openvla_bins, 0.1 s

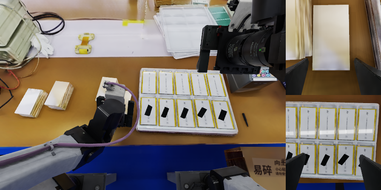R 199 -83 389, 2 -26 96, 100 4 -1, 87. L -92 63 566, 13 -43 89, 98 16 -7, 76. Camera 551, 0 -46 -89

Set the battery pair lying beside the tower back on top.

128 128 128 128 128 128 255 128 128 128 128 128 128 195
